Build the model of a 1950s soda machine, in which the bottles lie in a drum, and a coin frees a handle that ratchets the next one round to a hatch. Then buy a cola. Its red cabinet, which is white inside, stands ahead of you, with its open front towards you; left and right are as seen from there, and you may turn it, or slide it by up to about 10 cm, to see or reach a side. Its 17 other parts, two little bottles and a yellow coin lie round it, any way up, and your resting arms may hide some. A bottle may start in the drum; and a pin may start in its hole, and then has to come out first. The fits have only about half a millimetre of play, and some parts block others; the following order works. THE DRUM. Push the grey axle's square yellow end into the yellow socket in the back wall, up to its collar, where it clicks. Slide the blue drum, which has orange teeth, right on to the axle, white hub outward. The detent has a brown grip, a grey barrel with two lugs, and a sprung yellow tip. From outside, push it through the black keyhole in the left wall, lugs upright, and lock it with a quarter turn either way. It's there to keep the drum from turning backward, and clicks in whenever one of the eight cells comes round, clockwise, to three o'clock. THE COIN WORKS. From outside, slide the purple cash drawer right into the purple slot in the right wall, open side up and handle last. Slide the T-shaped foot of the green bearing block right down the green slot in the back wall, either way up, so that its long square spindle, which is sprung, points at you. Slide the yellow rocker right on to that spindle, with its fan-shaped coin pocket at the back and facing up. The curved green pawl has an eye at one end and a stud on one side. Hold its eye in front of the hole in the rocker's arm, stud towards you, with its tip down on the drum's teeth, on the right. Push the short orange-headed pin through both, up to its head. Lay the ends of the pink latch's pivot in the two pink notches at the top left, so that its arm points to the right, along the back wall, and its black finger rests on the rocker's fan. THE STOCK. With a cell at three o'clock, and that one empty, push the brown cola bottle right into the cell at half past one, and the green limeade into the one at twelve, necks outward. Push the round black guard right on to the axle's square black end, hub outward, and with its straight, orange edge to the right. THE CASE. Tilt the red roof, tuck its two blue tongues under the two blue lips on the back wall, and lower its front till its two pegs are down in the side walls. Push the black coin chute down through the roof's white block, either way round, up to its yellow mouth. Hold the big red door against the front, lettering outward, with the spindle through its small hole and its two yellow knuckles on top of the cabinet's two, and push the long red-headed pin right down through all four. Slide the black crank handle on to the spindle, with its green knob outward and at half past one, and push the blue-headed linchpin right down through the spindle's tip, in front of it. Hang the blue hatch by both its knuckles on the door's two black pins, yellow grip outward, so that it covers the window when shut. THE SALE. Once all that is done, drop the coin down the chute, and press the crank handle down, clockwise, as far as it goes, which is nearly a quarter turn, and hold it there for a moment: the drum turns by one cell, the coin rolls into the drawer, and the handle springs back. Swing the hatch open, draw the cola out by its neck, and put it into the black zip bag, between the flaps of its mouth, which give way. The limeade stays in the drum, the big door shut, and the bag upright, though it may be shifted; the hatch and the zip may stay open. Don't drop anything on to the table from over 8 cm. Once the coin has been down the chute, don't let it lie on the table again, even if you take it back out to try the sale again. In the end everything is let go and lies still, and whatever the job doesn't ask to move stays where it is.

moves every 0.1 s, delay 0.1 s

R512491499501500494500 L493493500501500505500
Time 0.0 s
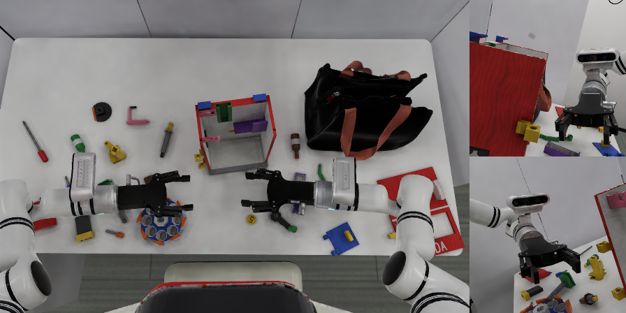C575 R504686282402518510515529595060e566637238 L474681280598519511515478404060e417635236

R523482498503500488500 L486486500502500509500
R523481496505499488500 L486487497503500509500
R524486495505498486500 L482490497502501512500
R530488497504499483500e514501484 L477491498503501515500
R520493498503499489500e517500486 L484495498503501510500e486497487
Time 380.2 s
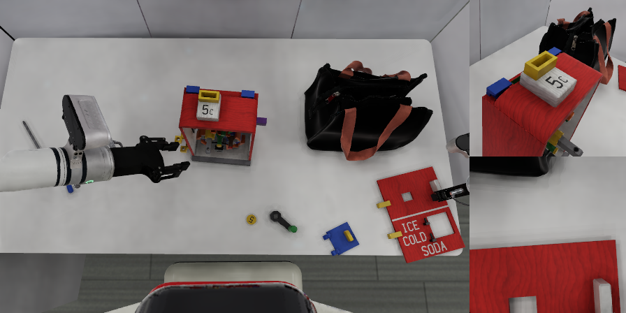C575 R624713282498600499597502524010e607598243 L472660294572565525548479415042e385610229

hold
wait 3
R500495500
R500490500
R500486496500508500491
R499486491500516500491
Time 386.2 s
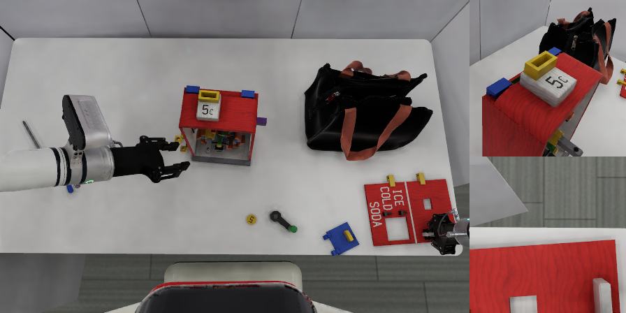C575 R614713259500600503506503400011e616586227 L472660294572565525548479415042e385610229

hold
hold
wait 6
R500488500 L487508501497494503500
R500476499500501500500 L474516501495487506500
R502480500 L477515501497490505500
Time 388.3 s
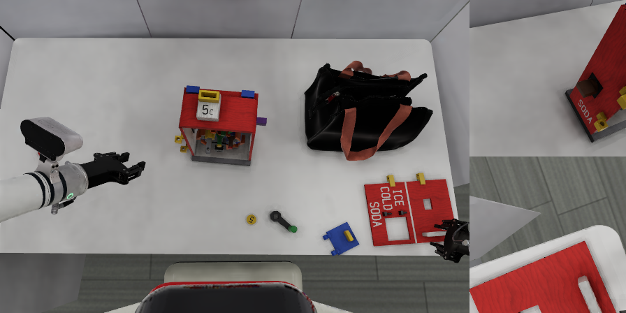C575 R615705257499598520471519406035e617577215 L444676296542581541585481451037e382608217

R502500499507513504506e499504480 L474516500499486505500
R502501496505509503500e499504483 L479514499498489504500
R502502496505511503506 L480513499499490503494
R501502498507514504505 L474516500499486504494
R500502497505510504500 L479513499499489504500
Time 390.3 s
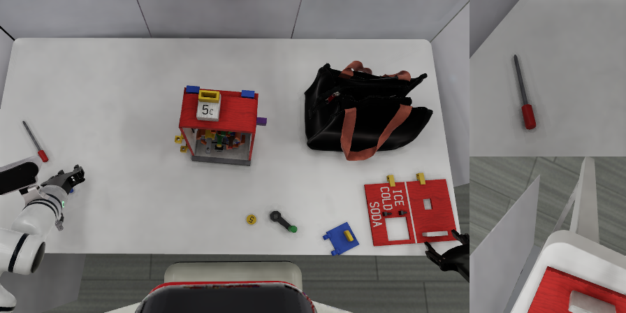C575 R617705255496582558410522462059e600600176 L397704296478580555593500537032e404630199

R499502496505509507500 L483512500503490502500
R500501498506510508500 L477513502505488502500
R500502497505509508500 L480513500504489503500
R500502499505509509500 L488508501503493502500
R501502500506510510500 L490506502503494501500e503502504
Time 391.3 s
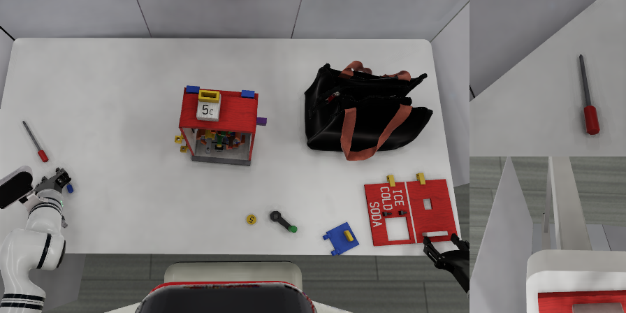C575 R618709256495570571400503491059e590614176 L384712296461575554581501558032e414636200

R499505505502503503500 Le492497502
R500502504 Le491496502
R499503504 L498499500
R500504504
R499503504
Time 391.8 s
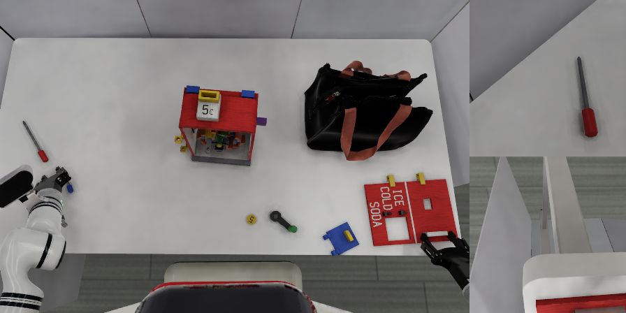C575 R618711258495569573400500494059e589617178 L384711296461574554582501558032e412635201

R500502502
hold
hold
hold
hold
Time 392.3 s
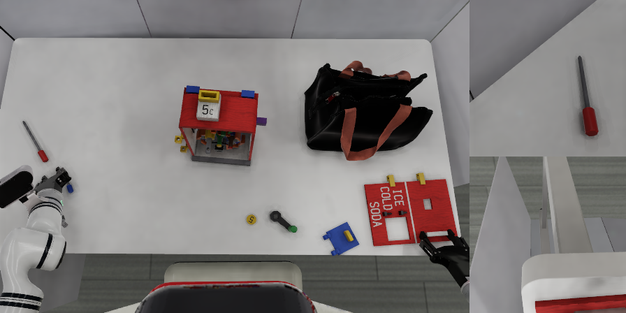C575 R618711259495568573400500494059e589618179 L384711296461574554582501558032e412635201

R500500500500500500460 L492498511
R500500500500500500460 L485497521
R500500500500500500460 L489496517
R500500500500500500460 L492499516502500500500
R500500500500500500460 L491502515
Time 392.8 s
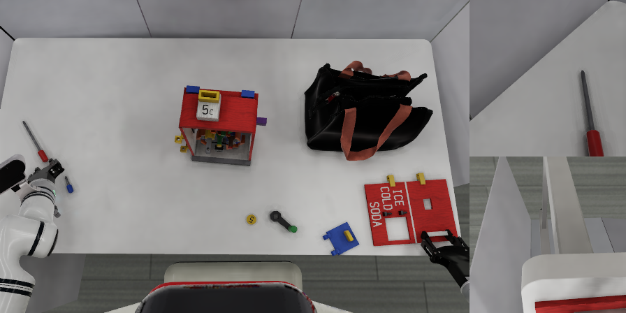C575 R618712259495569573400500494050e589618179 L379711302460574554582502558032e408634206

L491501516
L493500514
L495502511
L496504508
L498505506
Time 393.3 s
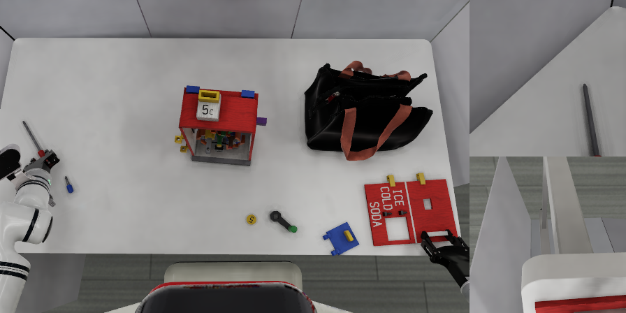C575 R618712259495569573400500494050e589618179 L375712308460573555582501558032e407634212

L498504505
L499504504
L499504504
L499502503501500499488
L500500502501500499488
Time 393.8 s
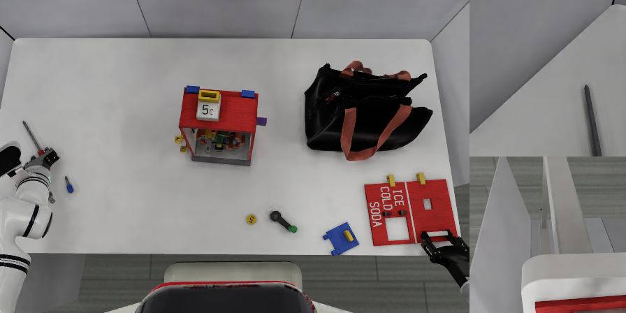C575 R618712259495569573400500494050e589618179 L374714310460573555582501557030e406634215

L500500500500499499492
hold
hold
hold
hold
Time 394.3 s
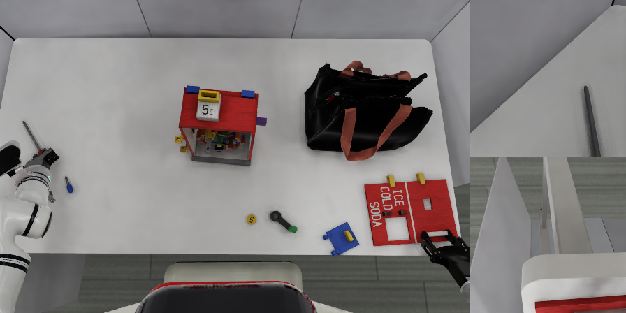C575 R618712259495569573400500494050e589618179 L374714310460573555582501558020e406634215

L501502500
L501503500
L501503500500500500480
L500501501500501500480
L500500500500501500487
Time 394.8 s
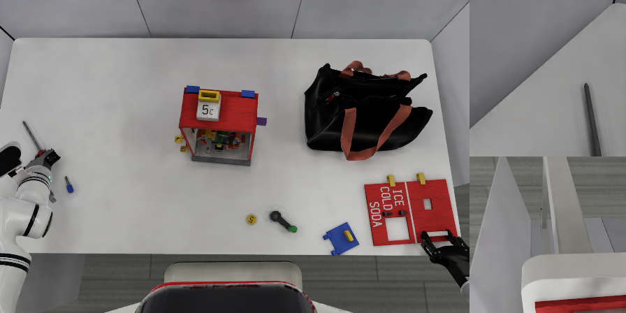C575 R618712259495569573400500494050e589618179 L374715310461574555581500558013e407634215

L500500500500500500487
L501501499500500500487
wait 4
R500494500 L500495500
R500488500 L500489500
R491479502501496498490 L511479500499498494490
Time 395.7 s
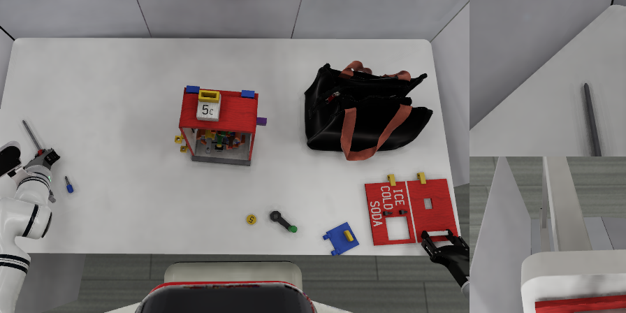C575 R618710259495568573400499494050e589617178 L374713310461573556582500558013e406633215

R482473504503492495490 L522473498498497487490
R472471507505488494490 L528472499497497484490
R468473507506486493490 L527475497496496484490
R465473508507486493490 L531474500496495483490
R464473509507486493490 L535473502497495482490
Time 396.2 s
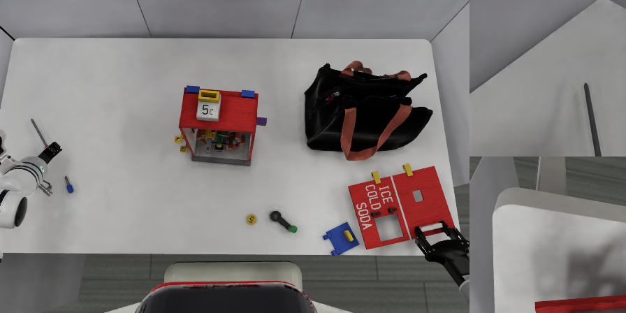C575 R606697262488563576403510477050e586611171 L387701309476583550576484563013e399629216

R463474509508486492490e482501489 L536473501496495483490
R464475509508486492490e480503490 L537473500495496483490
R465478509508488493490 L535474502495496484490
R467480509508489493490 L532476502495496485490
R476486506506492496490 L525482502496498489490
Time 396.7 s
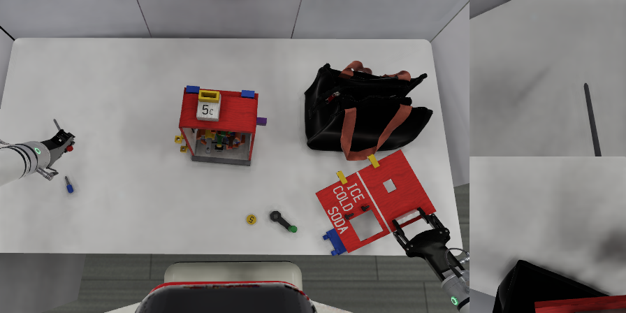C575 R588685267478555581414529457050e579611166 L404688309498591541562468572013e395625224

R476487505506492496490 L524482501496497489490
R473485507507491494490 L528479500494496487490
R476487506506492495490 L524481501495497489490
R476488506506492495490 L525481502495497490490
R472488507507491494490 L528480500493496488490
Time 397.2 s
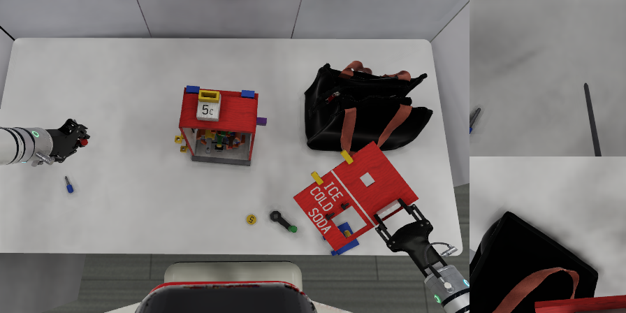C575 R577678270471548583425542449050e574612164 L416679309514593534550464579013e395621233

R475489506507493496490 L525481502495498490490
R476490506507493495490 L524481501495498490490
R473490507508492494490 L529479500493496488490
R475490507507493496490 L525481501495497490490
R476492506507494496490e485510503 L525480501494498490490
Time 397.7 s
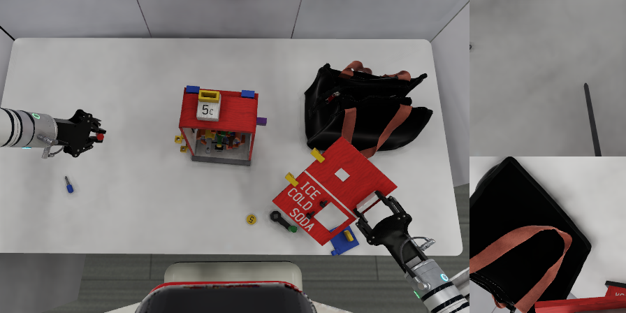C575 R564673274464541584438556445050e569615164 L429670309530592525537465586013e397618242

R473492507509492493490e483511504 L528478500492496489490
R475493507507493495490 L525480502494498491490
R476494507507494496490 L525481500493498490490
R472494508509493494490 L528478500491496489490
R475495507508494496490 L525480501494498491490
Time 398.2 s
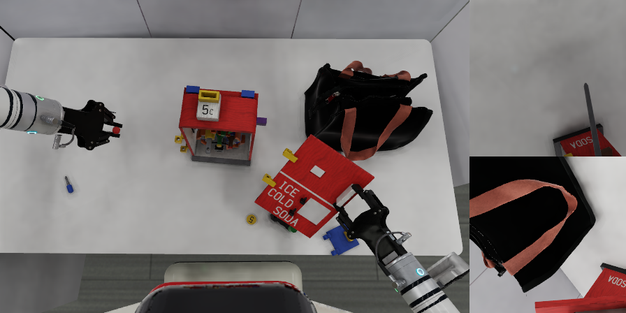C575 R552671277458534584452570447050e563619166 L441662309544588515525472593013e400614251

R476496507508494495490 L526480501493499491490
R473497507510493494490 L529478499490497489490
R475497506508494496490 L526479500493498491490
R476499507508495496490e500505504 L525480500493498492490
R473500508510494494490e501505506 L529478499490498490490
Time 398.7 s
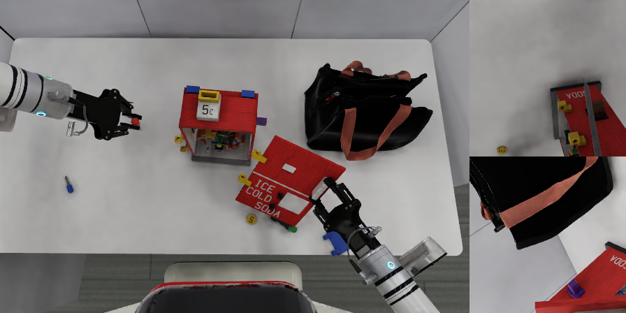C575 R539669280452526584465582454050e557623169 L453653309557582505515483597013e404610258

R477500506507495496490 L526480500492499491490
R476501507509495495490 L523482500493499492490e504489510
R469502509512494493490 L524481499491498492490e504488510
R476500506508496497490e504506507 L515486500495499495490
R476500507508496497490e507506508 L511489500498500497490
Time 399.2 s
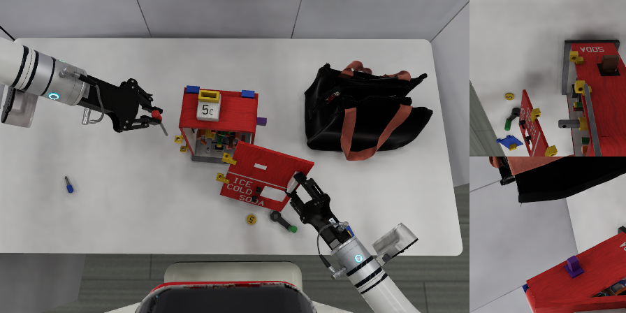C575 R526670283446517582479592467050e555627173 L465644308568573496510497599013e408605264

R473506507511494494490 L511490500496499496490
R478503506508496497490 L509492500497500497490
R478499507508497498490 L505496500
R476503507510496495490e501509513 L503497499
R476502506509496496490e506508513 L502498499
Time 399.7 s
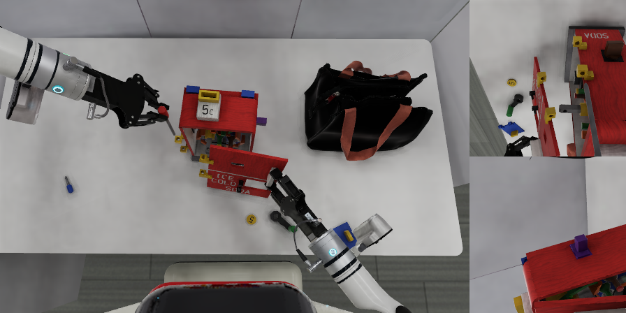C575 R515672286441510580491598482050e554631179 L468642309570571494509501600013e409604265

R482502505507497498490 L502498500
R485504504505498498490 L502498500e494496498
R485500504505498498490 L501498499e494496498
R488499503505498498490e507504508 L498499501
R490500502504498499490e511503507
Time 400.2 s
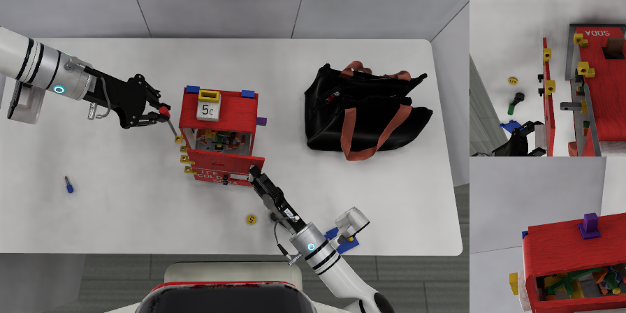C575 R507674289438504578497600493050e554635184 L468641308571571493509500600013e408603265

R493502501502498499490
R494501502502499499490
R495500501
R494499501502499500490e510502505
R494499501503499499490e513502506
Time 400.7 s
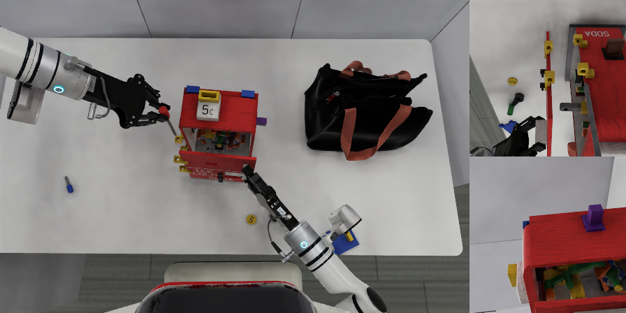C575 R503675289437502577499600497050e556636186 L468642308570571493509500600013e408603265

R495501501
R498501500
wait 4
R501498503
R502497505
R502498510
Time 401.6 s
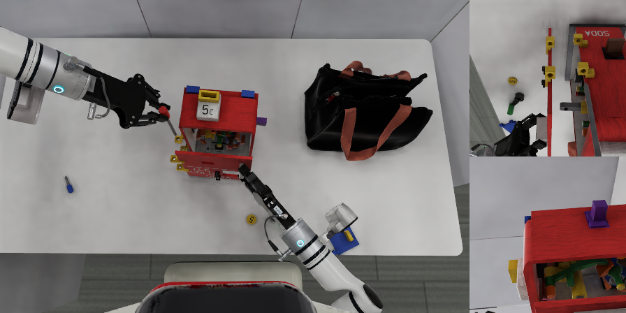C575 R502675290436501577500600499050e559637188 L468642308570571493509500600013e408603265

R502499512
R501500509e513503510
R501500507e514502510
R501502506
R502501507
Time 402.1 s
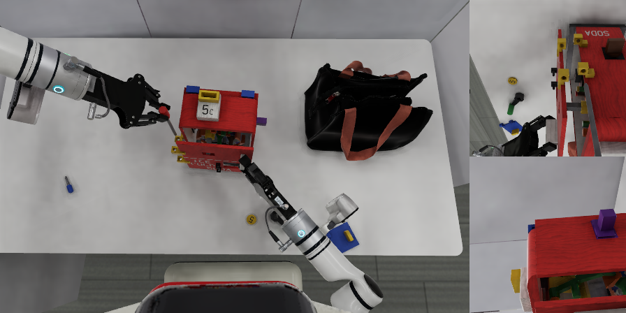C575 R503674295436501577500600499050e563638192 L468642308570571493509500600013e408603265

R501500505
R501501506
R501501506e509502510
R501500507e511501510
R501501503
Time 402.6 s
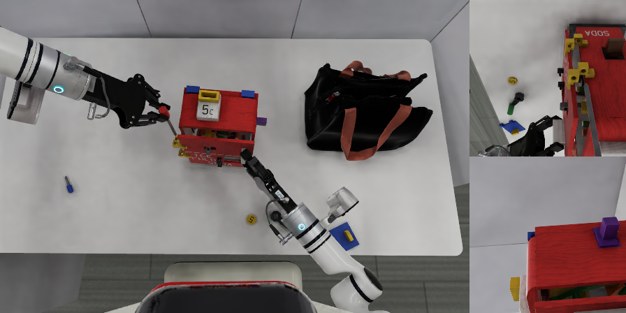C575 R503674298436501577500600499050e565638194 L468642308570571493509500600013e408603265

hold
hold
hold
hold
R500500502
R500500504
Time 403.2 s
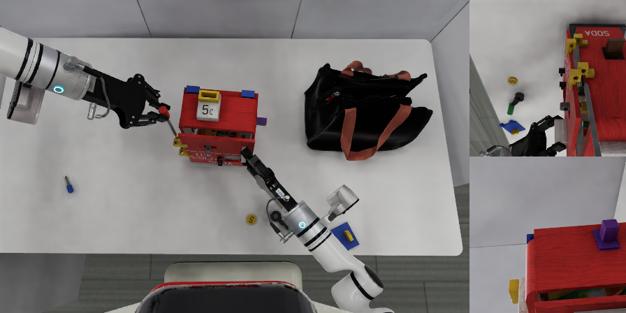C575 R503674298436501577500600499050e567638195 L468642308570571493509500600013e408603265

R501501505
R502501506
R501500505
R500500504
R500501503e506500506
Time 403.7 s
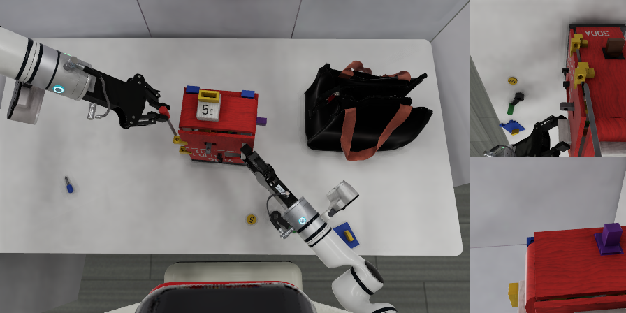C575 R503674300436501577500600499050e567639197 L468642308570571493509500600013e408603265

R501500503e506500506
hold
hold
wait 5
R500500501501500500490
hold
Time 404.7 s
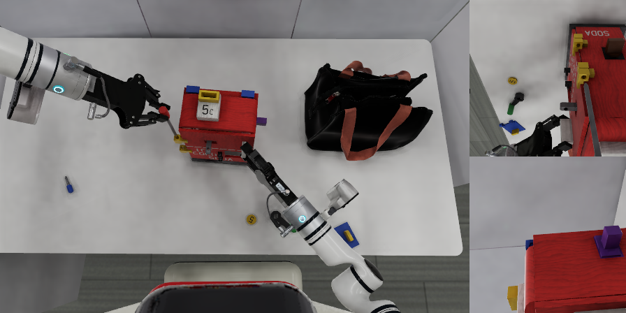C575 R503674301436501577500600499050e569639199 L468642308570571493509500600013e408603265

hold
hold
hold
L501502500501502500490
L501504499501503500490
L501504499
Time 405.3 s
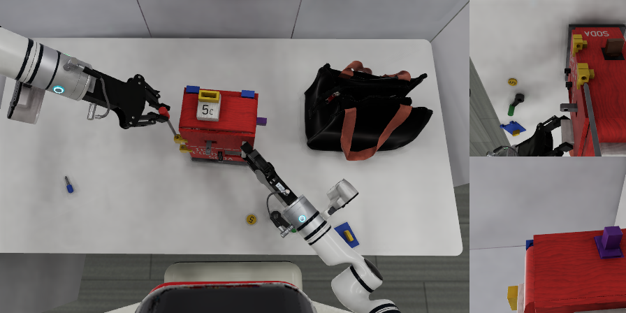C575 R503675301436500577500600500050e568639199 L468642308570571493511500599013e408603265

L501504500
L501506500
L500505500
L499505500
L499505500
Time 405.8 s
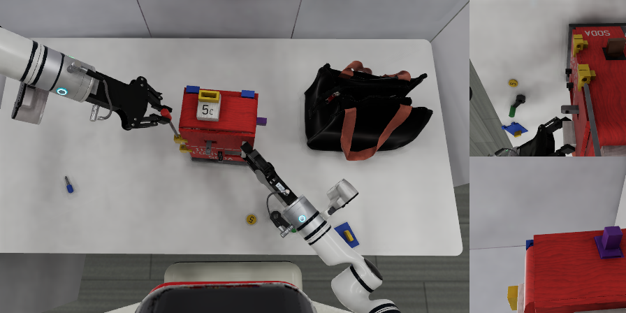C575 R503675301436500577500600500050e568639199 L468644308571570492512499599013e408603265

L500506500
L500505500
L499506500
L499508500
L499508500
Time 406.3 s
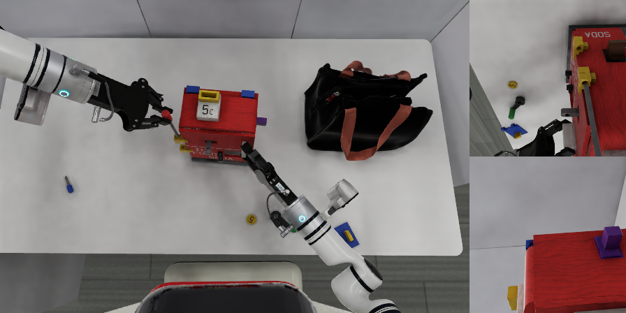C575 R503675301436500577500600500050e568639199 L468645308571570492512499599013e408604265

L500506501
L500505501
L500505500
L500505500
L500506500
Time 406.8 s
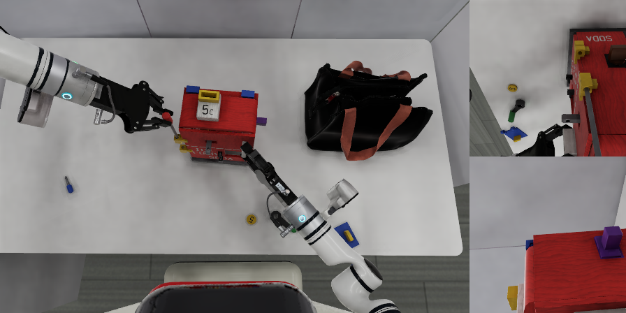C575 R503675301436500577500600500050e568639199 L468648308571570492512500599013e409605265

L500507500
L500508501
L500506501
L500506500
L500506500
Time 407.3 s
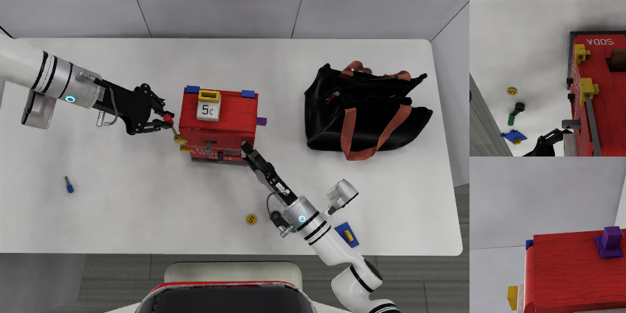C575 R503675301436500577500600500050e568639199 L468650308571570492512500599013e409606264

L500508500
L500506500
L500506501
L500507501
L500507500
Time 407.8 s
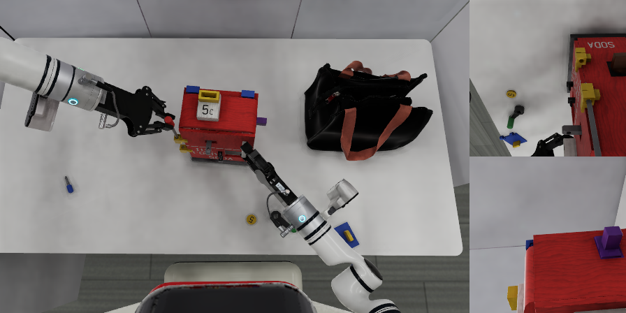C575 R503675301436500577500600500050e568639199 L468653308571570492512500599013e409607264

L500505500
L500506500
L500507500
L500508501
L500506501
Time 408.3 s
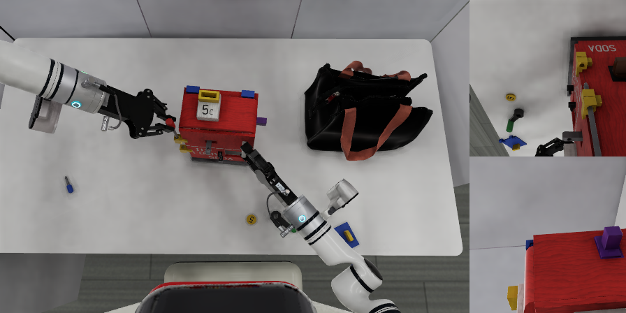C575 R503675301436500577500600500050e568639199 L468655308571570492512499599013e409608263

L500506500
L500507500
L500508500
L500505501
L500505501
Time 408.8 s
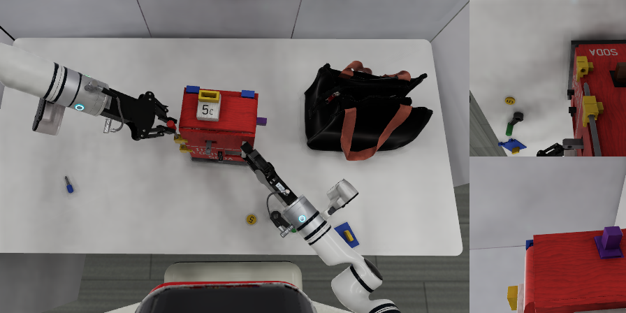C575 R503675301436500577500600500050e568639199 L468658308571570492512500599013e410609263

L500507500
L500508500
L500506500
L500506500
L500507501
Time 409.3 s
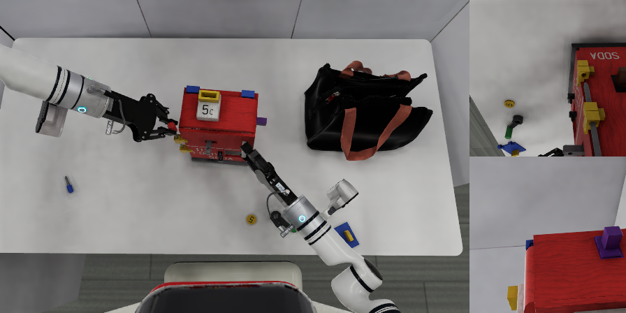C575 R503675301436500577500600500050e568639199 L468660308571570492512500599013e410610263

L500508501
L500505500
L500504500
L500505500
L500505500
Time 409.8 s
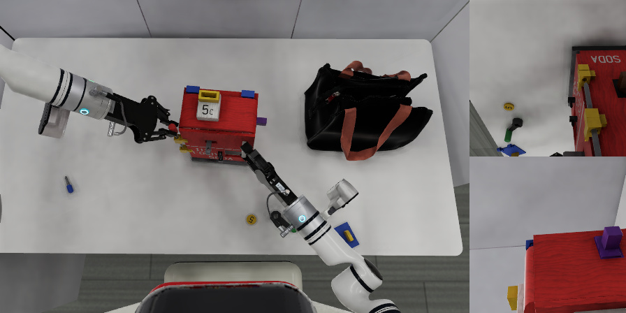C575 R503675301436500577500600500050e568639199 L468662308571570492512500599013e410610263

L500505501
L500505501
L500505500
L500505500
L500507500
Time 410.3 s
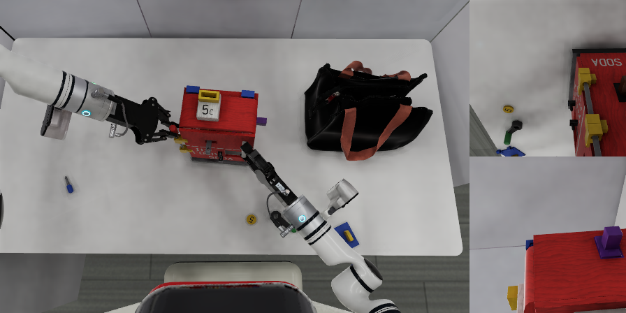C575 R503675301436500577500600500050e568639199 L468664308571570492512500599013e411611262

L500507500
L500506501
L500506501
L500505500
L500504500
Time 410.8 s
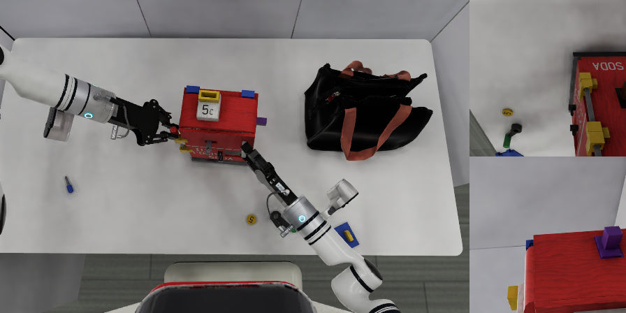C575 R503675301436500577500600500050e568639199 L468667308571570492512500599013e411611262

L500506500
L500507501
L500508501
L500506500
L500505500
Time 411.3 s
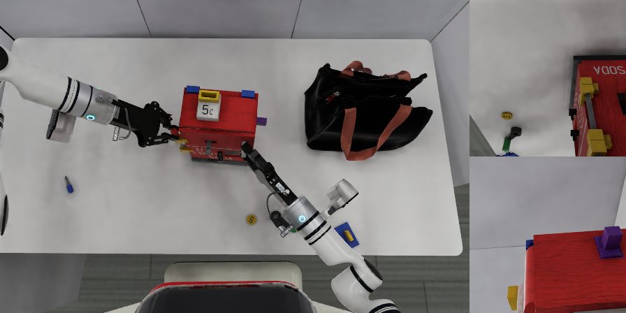C575 R503675301436500577500600500050e568639199 L468669308571570492512500599013e412612262

L500505500
L500505501
L500505501
L500504500
L500503500
